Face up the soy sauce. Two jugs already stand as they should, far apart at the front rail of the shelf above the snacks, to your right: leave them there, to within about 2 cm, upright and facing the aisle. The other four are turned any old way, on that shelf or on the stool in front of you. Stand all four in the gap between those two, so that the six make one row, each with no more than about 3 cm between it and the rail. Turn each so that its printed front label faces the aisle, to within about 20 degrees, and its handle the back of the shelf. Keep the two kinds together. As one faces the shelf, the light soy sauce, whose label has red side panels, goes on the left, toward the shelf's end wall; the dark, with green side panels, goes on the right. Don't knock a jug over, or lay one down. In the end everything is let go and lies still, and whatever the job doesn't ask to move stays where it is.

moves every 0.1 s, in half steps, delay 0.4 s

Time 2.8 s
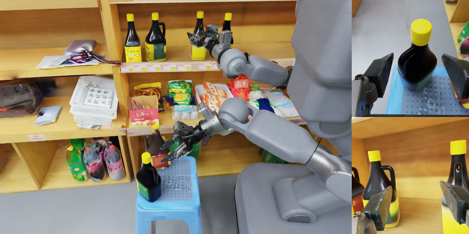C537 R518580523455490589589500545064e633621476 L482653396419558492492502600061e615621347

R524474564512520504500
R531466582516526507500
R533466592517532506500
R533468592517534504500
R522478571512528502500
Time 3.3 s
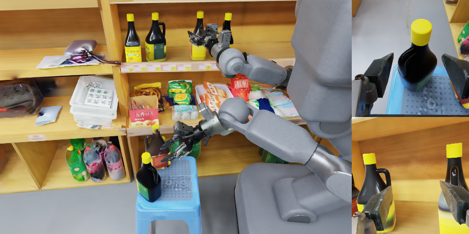C537 R520578528461486591592499539064e630621477 L482653396419558492492502600061e615621347

R517484552507522501500e462504487
R508492525503512501500e478502483
R503502512
R502502504
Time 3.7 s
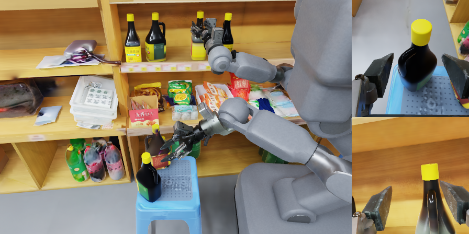C537 R527572545482475595598499519064e625621480 L482653396419558492492502600061e615621347

R502500504
R502500504
R502500504
hold
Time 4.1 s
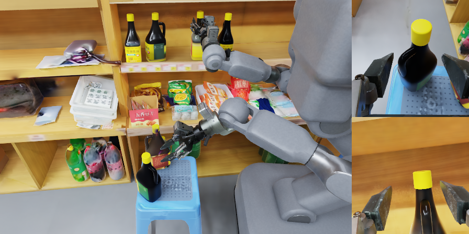C537 R527571548486474596599499514064e621621479 L482653396419558492492502600061e615621347

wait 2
R505498522503512501500 L476504503500490500500
R509494544504524500500 L452508509500482500500
R505494571504526500500 L430520509502482499500e421504539
R503494587502524499500e439494503 L422532493501484497500e410498517
R505496576502516499500e461496501 L434532486497492499500
R505500554 L456532492
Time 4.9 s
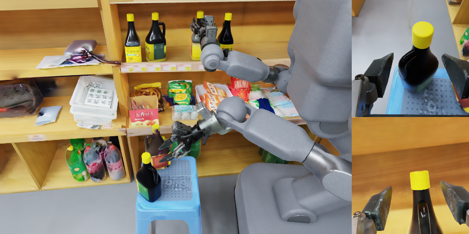C537 R529571552494473596600499506064e617621479 L478653398419558488486501599061e610621350

R502500525500500500460 L481524495499500498460e470494484
R502498510500500500460 L494510496499498498460e481496484
R498498501500500500460 L497500499498500501460
R500498500500500500465 L501502502500500500468
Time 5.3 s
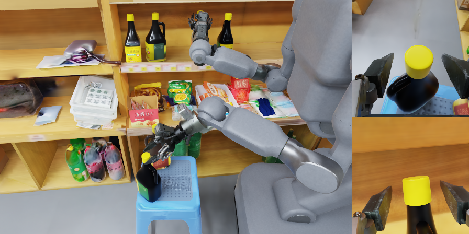C537 R529570566505472596600499495064e609620480 L465659396421558482479501598061e598621354

R500498500500500500470 L500502500500500500469
R500498500500500500470 L500502500500500500470
R500498500500500500470 L500502500500500500470
R500488500 L500488500
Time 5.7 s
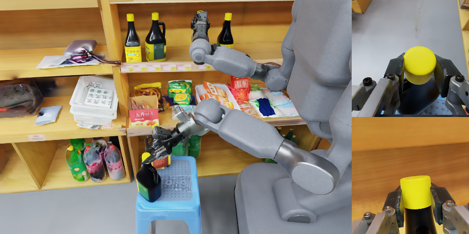C537 R529570567505472596600499494031e609620481 L464660396421559482478501598031e595621353

R500476500 L500472500
R502470499 L500464500e475492476
R504466498 L493456499e467488468
R504470498 L486456502500502506490
R504476498e495500493 L484462504501500508490
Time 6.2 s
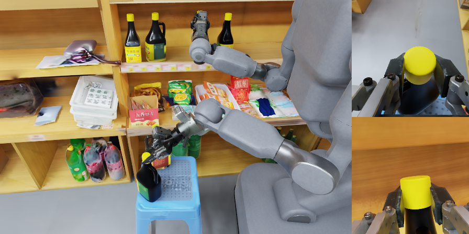C537 R529570567504473596600497495031e608620481 L465660396422560482479502598031e594620352

R504480498e497500493 L489474505
R506482498 L488478503
R506482498 L488478503
R506480498 L488478503
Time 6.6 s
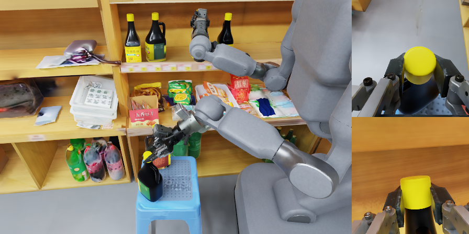C537 R528568567504474596600497495031e608620481 L466657395423561482479502598031e592619348

R504484498 L492480501
R502490499 L496488500
R502496499 L496492500
L497496499
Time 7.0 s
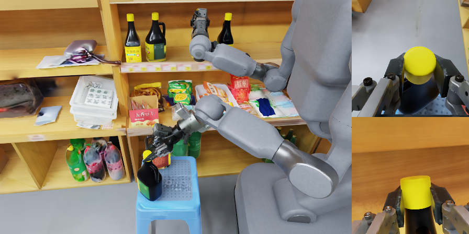C537 R529567567504473596600498495031e607620480 L465656396422560482479502598031e592619348

hold
hold
hold
R487500488500494500490 L501500502500510500490
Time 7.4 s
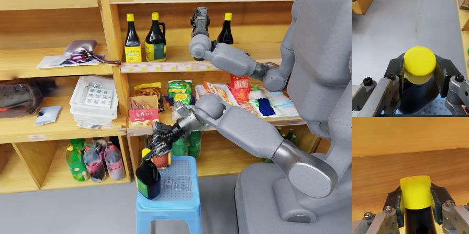C537 R529566567505473596600499495031e607620480 L465654396421559482479502598031e591619348

R471500477500488500490 L502500504500518500490
R444500469500476500490 L508502503499530498490e486474408
R424504466500468500490 L513506505499540498490e483460384
R419504481500464500490 L509498507498554501490
R422502495499464498490 L507494508498560501490
R435500520500464500490e529488572 L509496505498564501490
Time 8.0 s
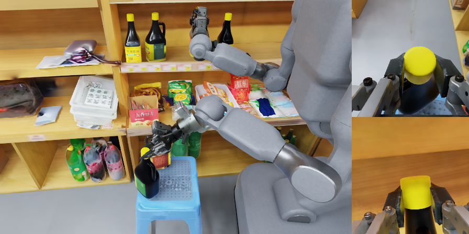C537 R524565564497472596600499503031e608620481 L465654397420559492491500600031e591616339

R442498537500464500490e537482586 L510500503498566501490e464406390
R450494553504468498490 L506500500498564501490e457406412
R457494563503470501490 L502502495498562501490
R461498570501472502490 L501502493498562501490
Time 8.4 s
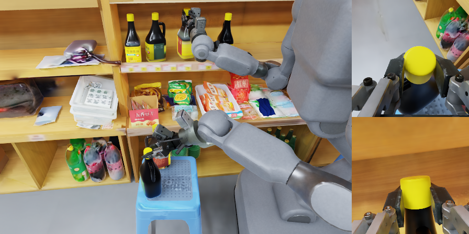C537 R507566563472474592596500529031e611619488 L467654401424559527534500594031e586604315

R463502573500472500490 L499502492498562501490
R468502565502476499490 L496502491500562500490
R476502562502480499490 L492502490500560500490
R484512545500488500490 L490502491499550498490
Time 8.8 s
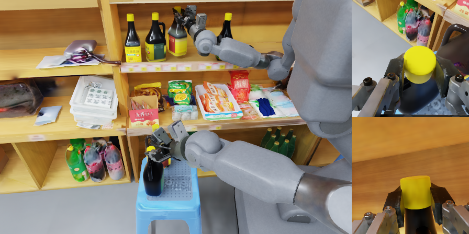C537 R495566574450473582585500552031e618615502 L472654404446559561575501566031e578588302

R493518531501494502490 L488500492499542498490
R498522516 L488498492502532499490
R502522510 L488500492502522499490
R505512507498500501523 L491516493501514497490
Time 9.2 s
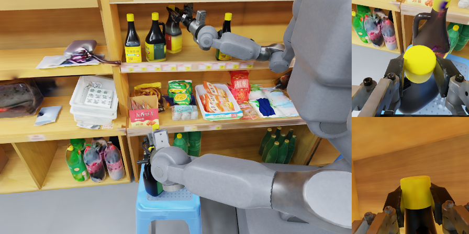C537 R489567584438472573576498565031e621611511 L475654405480559578597501524031e565582304

R503506503498500501523 L491532495501510497490e477516540
R503506503498500501519 L492532497e489518531
R500522504495500498507 L491520495
R498524505495500498500 L491508495504496498522
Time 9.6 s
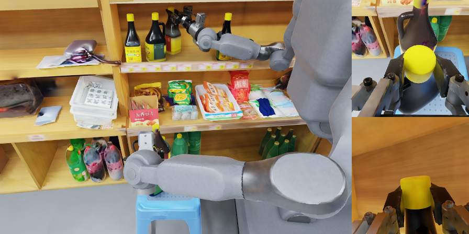C537 R488570585436471572575498566032e622610512 L475655405497560580600502503031e556581311

R498524505495500498500 L493506494503496497522
R500520504 L496506495501496497519
R501514502 L503512490500496496507
R501510502 L504514490500496496500
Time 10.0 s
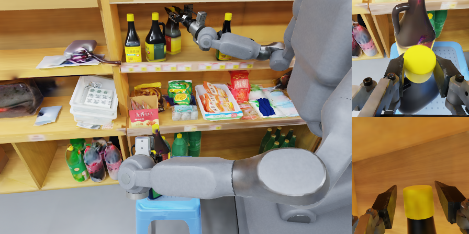C537 R489567585437470571575499566051e622610512 L474660405500559580600502499032e554583316

R501508502 L504514490498496496500
L504512490
L503508492
L503506497
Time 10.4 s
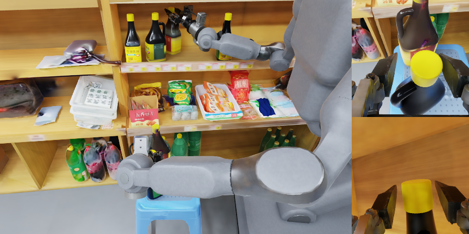C537 R488569586437471572575499566051e622611512 L473658406499558581600503500051e553583316

L502504499
hold
hold
hold
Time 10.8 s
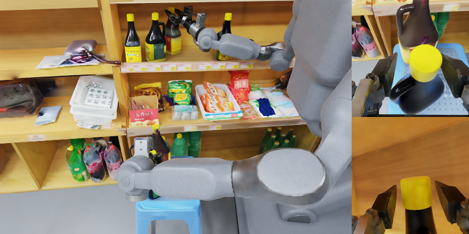C537 R488570586437471572575499566051e623611512 L474660405498559581600502501051e554583316

R512500487 L501488482
R523500471 L500474463
R532498452500504500500 L503460438500498500500
R538498444 L505450429500496500500
R526502427501506502500 L526442410501490502500
R518504422503512501500 L546438401501484502500
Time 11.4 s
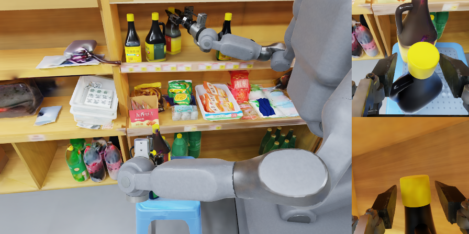C537 R491570584437472572575499566051e625611510 L474659401499559581600501501051e556581312

R494504405501514502500 L567442404500482500500
R479498401501516502500 L573442419501484502500
R460496397499518503506 L561458447501490502500e581458445
R449496402499522503506 L543472467500494500500e555472467
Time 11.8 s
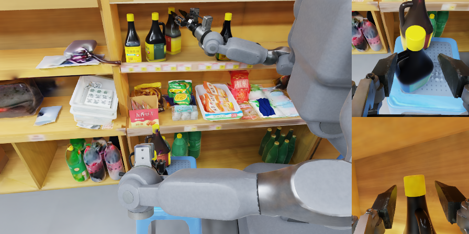C537 R498571570444470577581498558051e625615502 L480646379490559580599501512051e569573297

R439494415498522501507 L520484492
R435494429496522502505e378488461 L507494497
R443492454498520501500e395480480 L500496504
R446488468500514500500 L500496504
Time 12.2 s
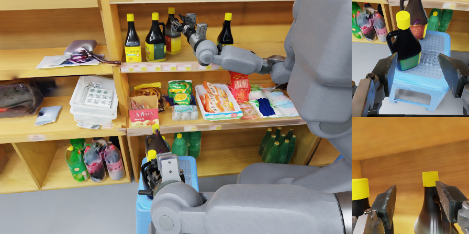C537 R494570554456469584589498546056e613618492 L490639369484559579598501519051e582566286

R471492486500508500500 L499496503
R486494493 L499496503
R499496498 L499496503
R499494498
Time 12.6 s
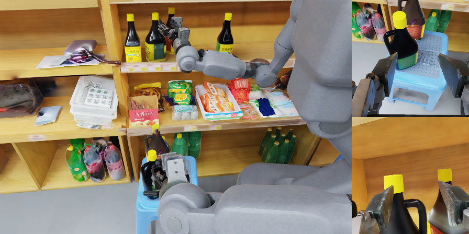C537 R483570544469471590595499532060e595617484 L491639368484559579598501520051e584564284

R499494498
R499496498
hold
hold
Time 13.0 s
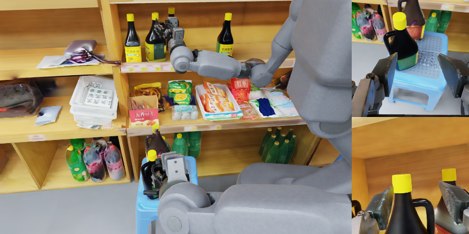C537 R482570544469471591595499532060e591616483 L491639368484559579598501520051e584564284

hold
R483498507500508500500
R469498515500514500500
R459498526498518501500
R460498540497520499500
R468498554497516499500
